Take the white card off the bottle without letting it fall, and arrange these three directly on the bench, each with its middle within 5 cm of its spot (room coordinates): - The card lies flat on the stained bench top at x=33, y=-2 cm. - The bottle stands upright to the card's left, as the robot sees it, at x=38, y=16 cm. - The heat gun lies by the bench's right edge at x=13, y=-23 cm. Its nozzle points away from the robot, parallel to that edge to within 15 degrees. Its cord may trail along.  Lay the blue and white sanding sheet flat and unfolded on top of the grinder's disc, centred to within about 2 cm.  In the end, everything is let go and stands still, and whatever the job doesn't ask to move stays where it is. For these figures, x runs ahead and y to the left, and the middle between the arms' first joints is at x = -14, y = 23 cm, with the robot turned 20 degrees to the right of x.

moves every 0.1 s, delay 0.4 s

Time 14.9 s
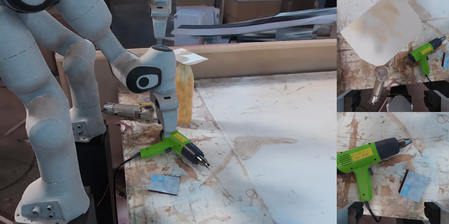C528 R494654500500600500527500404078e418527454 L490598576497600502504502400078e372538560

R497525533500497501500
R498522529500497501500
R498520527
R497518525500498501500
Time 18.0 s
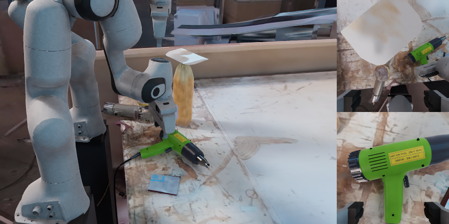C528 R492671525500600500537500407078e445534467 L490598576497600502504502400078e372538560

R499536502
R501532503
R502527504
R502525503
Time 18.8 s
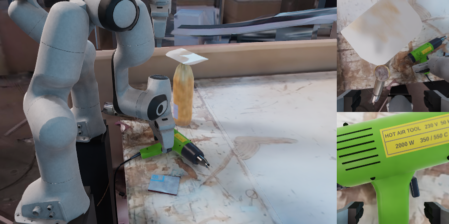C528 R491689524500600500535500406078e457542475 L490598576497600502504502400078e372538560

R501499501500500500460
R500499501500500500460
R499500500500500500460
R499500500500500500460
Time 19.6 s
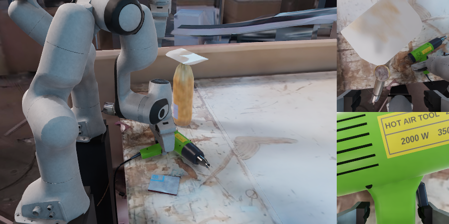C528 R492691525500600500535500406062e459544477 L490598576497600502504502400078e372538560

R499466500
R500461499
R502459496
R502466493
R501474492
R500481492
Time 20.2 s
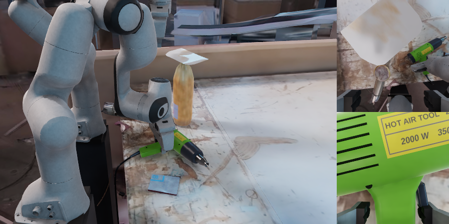C528 R491688526499600500534500406062e458543476 L490598576497600502504502400078e372538560

R499484493
R499485493
R500485494
R501486495
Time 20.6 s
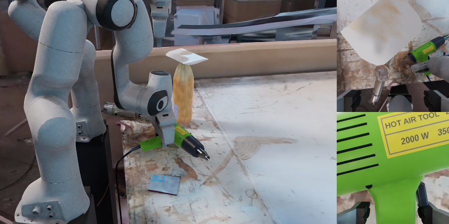C528 R492683526500600500534500406062e455540473 L490598576497600502504502400078e372538560

R501488496
R501493498
R500497500
hold
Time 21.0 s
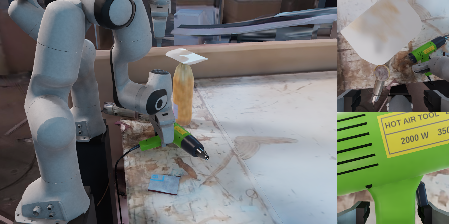C528 R491682525499600500534500406062e453539472 L490598576497600502504502400078e372538560

R500502502
R501503502
R501503502
R502500495500498501490
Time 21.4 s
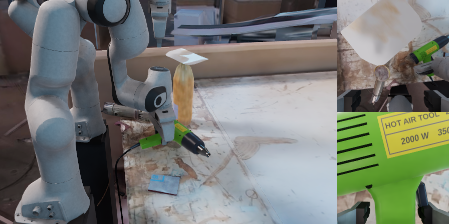C528 R491679524500600500535500406062e451537470 L490598576497600502504502400078e372538560

R503497488500496501490
R505491475500492500490
R507485464500489500490
R506482464500490499490
R506480460500489499490
R505479458500487498490
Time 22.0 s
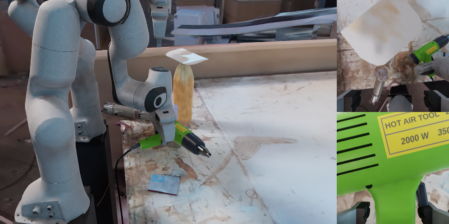C528 R492679522499600500538500408062e450536468 L490598576497600502504502400078e372538560

R504479455500485498490
R503483467499489498490
R503485465499489498490
R504487464500487498490
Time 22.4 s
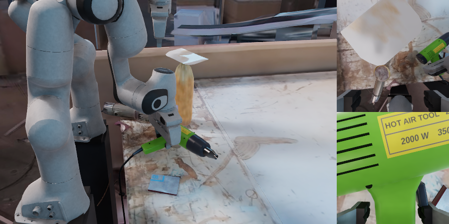C528 R495675511498600500549501413062e446534463 L490598576497600502504502400078e372538560

R506488458500485498490
R505490467500489498490
R506492464500489498490
R507494461500487498490
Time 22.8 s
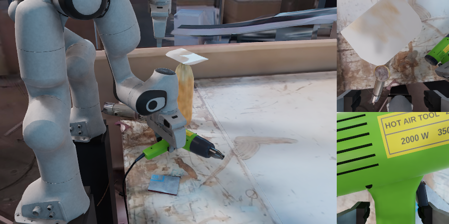C528 R496672500498600500559501419062e440531459 L490598576497600502504502400078e372538560

R509496455500485498490
R509496465500489498490
R510497464500489498490
R510497463500487498490
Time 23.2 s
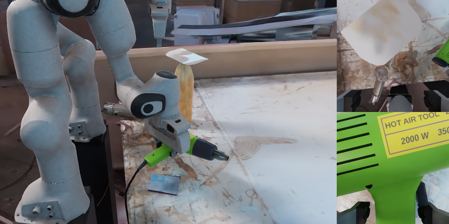C528 R497671489498600500569501428062e436530457 L490598576497600502504502400078e372538560

R511498457501484497490
R510498466501488497490
R510498464501488497490
R511498462500487497490
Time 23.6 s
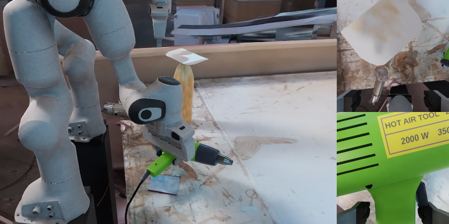C528 R499671477497600500578502437062e435529455 L490598576497600502504502400078e372538560

R513498457500485496490
R511498466500488496490
R512499463500487496490
R512501461500485496490
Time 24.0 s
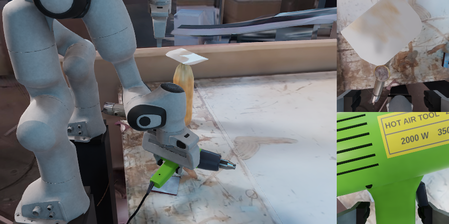C528 R500672466497600500585503448062e436529452 L490598576497600502504502400078e372538560

R513502455500483497490
R512502464499488497490
R513507463499488497490
R515512462499487497490
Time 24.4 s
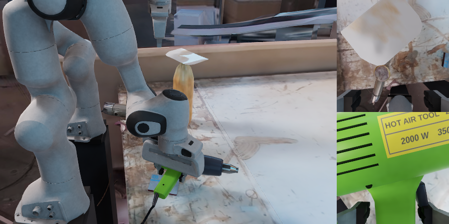C528 R502672456497600501591503458062e436529450 L490598576497600502504502400078e372538560

R516516457499485497490
R516515465499488498490
R516521465499489498490
R517525466499489498490
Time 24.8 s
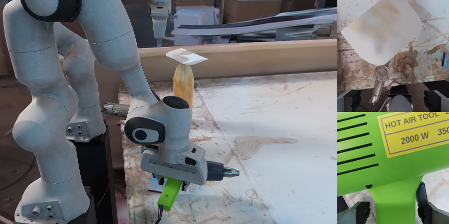C528 R503672445498600501595502470062e438529447 L490598576497600502504502400078e372538560

R517528465499489498490
R515527469499491499490
R514526473499493499490
R513525478499494499490
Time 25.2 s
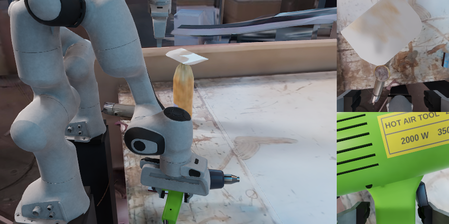C528 R505676435499600501598501480062e444531444 L490598576497600502504502400078e372538560

R513523481499495498490
R511521484499495498490
R510518486499496499490
R508514489499497499490
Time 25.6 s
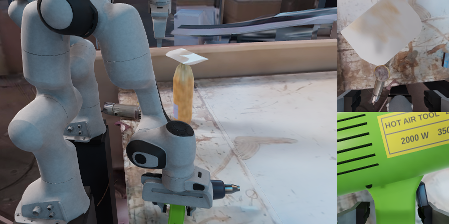C528 R506682428499600501599502486062e452535440 L490598576497600502504502400078e372538560

R508513492499498499490
R507513494
R506514495
R505515495
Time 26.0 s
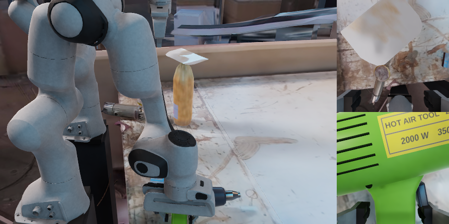C528 R508687425499600501599502489062e457537437 L490598576497600502504502400078e372538560

R505513495
R505510495
R505508495499498498518
R505506495498498498518
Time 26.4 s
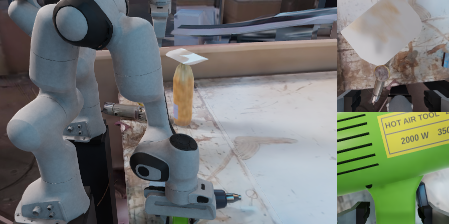C528 R508689425499600501599502490062e460539437 L490598576497600502504502400078e372538560

R504505495499499498517
R502506495
R499507496
R498507498
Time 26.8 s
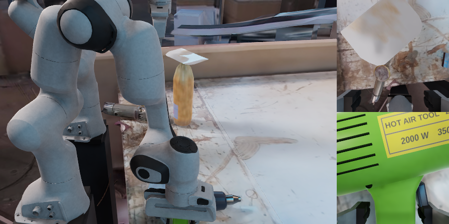C528 R509690425499600501599501490076e461540436 L490598576497600502504502400078e372538560

R498507499
R499506500
R500503500
hold
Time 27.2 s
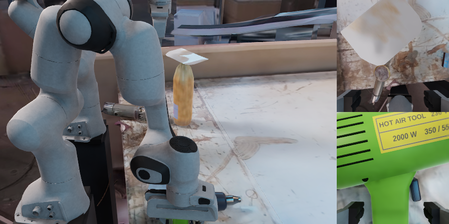C528 R509690424501600500600499491077e462540435 L490598576497600502504502400078e372538560

hold
hold
hold
hold
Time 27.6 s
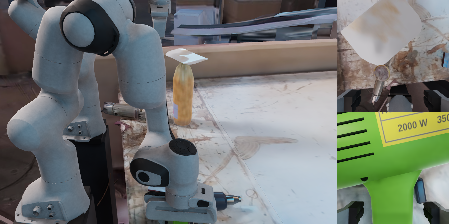C528 R509692424500600500600500491077e463541435 L490598576497600502504502400078e372538560

R500491501
R500484501
R500465501
R498448501
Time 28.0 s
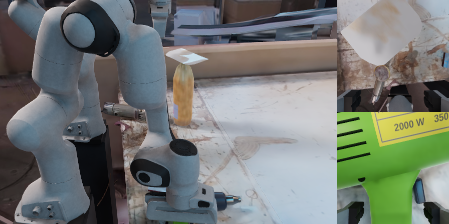C528 R509691423500600500600500491077e462541435 L490598576497600502504502400078e372538560

R498433512501501504500
R498425523503502506500
R498435537505504509500
R499450546507505511500
R501464552508506513500
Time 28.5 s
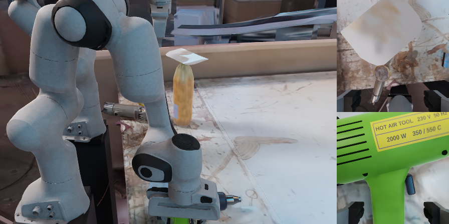C528 R511683423499600500600501490077e455537438 L490598576497600502504502400078e372538560

R501479542507505510500
R503483542508505511500
R504484544509506512500
R506481549510506513500
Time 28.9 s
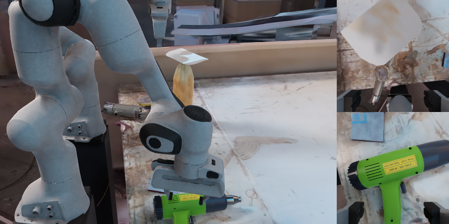C528 R512666432490599505598511486077e440530443 L490598576497600502504502400078e372538560

R506484542508504510500
R507484544508504511500
R506484546509505512500
R508483552510506514500
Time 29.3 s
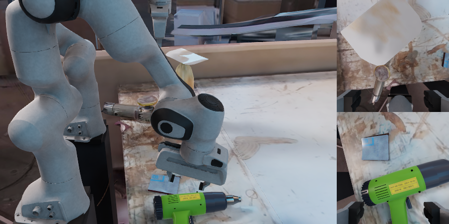C528 R513662443479597512596522481077e439530446 L490598576497600502504502400078e372538560

R507487543508505511500
R508487544509505512500
R508486547509505513500
R509483552511506514500
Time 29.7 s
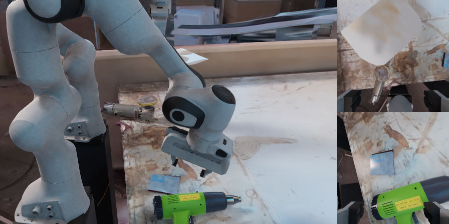C528 R515657453470594518592533478077e440530447 L490598576497600502504502400078e372538560

R508486544509504511500
R508486546509505512500
R507484548510505513500
R508482554511506514500
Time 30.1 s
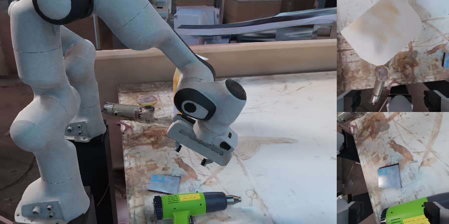C528 R517653464462589526586544475077e443531448 L490598576497600502504502400078e372538560

R508485544509504511500
R508485546509504512500
R508483548510505513500
R509480554511506515500
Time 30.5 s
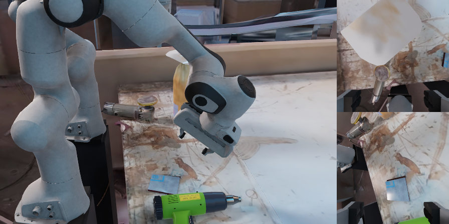C528 R519649475454582534579555474077e447532448 L490598576497600502504502400078e372538560

R507484545509504512500
R508484546509504512500
R508482548510504513500
R509479554511505514500
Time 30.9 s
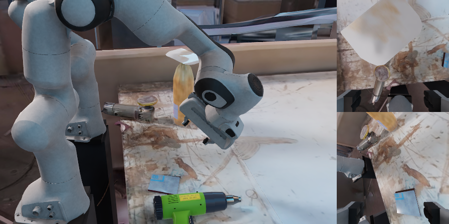C528 R521644485448574541571565473077e452534449 L490598576497600502504502400078e372538560

R507483544510504511500
R508482546510504512500
R508481548510504513500
R509478553511505514500
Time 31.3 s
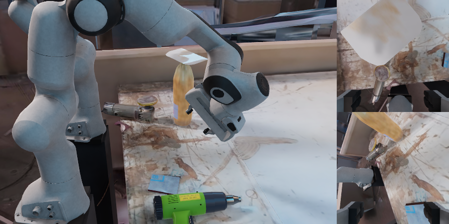C528 R523640496442566549562574474077e457537450 L490598576497600502504502400078e372538560

R507482544510504511500
R507481545510504512500
R507479547511504513500
R509477553512505515500
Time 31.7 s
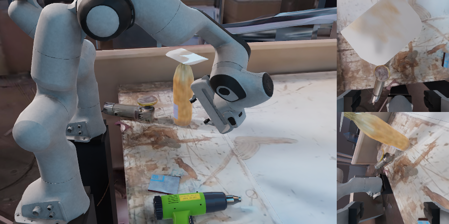C528 R526636507439556556552582475077e462539450 L490598576497600502504502400078e372538560

R507481544510503512500
R508481545510503512473
R508479547510504513473
R509475552511505514488
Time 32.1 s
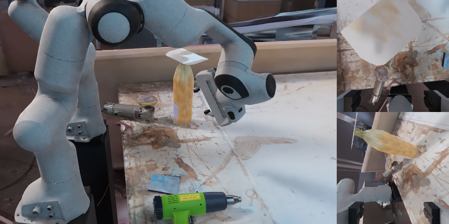C528 R528631518437545563542588478077e466542451 L490598576497600502504502400078e372538560

R507479542510504511509
R507479543510503511500
R508478546511504513500
R509475550512505514500
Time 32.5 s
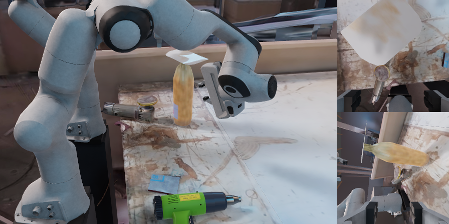C528 R530627529436534569530594482049e470546453 L490598576497600502504502400078e372538560

R507480542510503511500
R506481539510503510500
R506482535509503510500
R506481534509503509500
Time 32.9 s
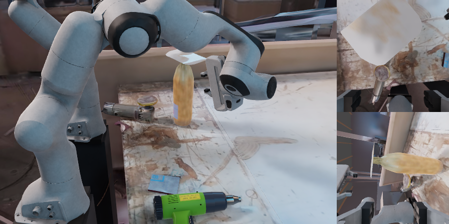C528 R532623540437523574519597487051e474549454 L490598576497600502504502400078e372538560

R505483531508503508500
R505484528508502507500
R503487522506502505500
R503489520506501504500
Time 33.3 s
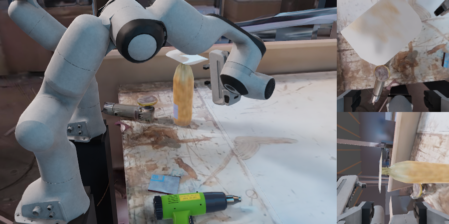C528 R534620548438513577510599491051e477552456 L490598576497600502504502400078e372538560

R503489519506502504500
R503488520506502504500
R502488521506502504500
R502488521506502504500
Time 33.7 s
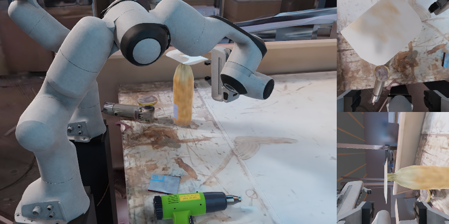C528 R535618552439508579505600494051e478554457 L490598576497600502504502400078e372538560

R502489520505502503500
R502491517505501502500
R502492515504501502500
R501492514504501502500
